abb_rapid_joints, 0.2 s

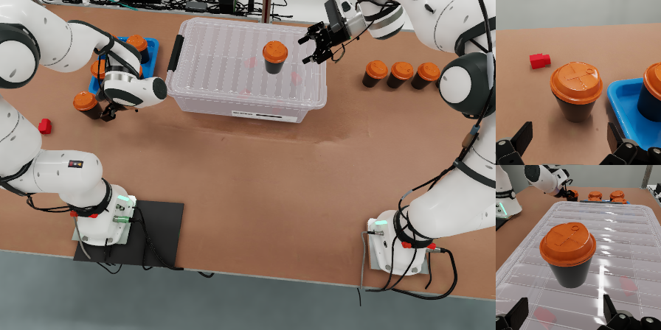R joints 17 25 2 -102 63 116 -118, 571 -132 248, -16 80 -58, 98 19 0, 89. L joints 5 8 -23 -154 71 116 -159, 367 610 101, 12 82 -56, 99 -14 0, 89. Camera -202 -2 1038, 37 2 -93, 9 -100 1
T_ROB_R: MoveAbsJ [17.0,25.0,1.7,-101.8,63.5,115.6,-118.0], vmax, fine, tool0;
T_ROB_R: g_MoveTo 88.7;
T_ROB_L: MoveAbsJ [4.8,7.7,-22.8,-153.7,71.4,116.1,-159.4], vmax, fine, tool0;
T_ROB_L: g_MoveTo 88.7;

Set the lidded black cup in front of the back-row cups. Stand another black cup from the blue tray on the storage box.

T_ROB_R: g_MoveTo 89.0;
T_ROB_L: MoveAbsJ [5.4,13.1,-21.6,-151.8,75.3,117.0,-163.2], vmax, fine, tool0;
T_ROB_L: g_MoveTo 89.4;
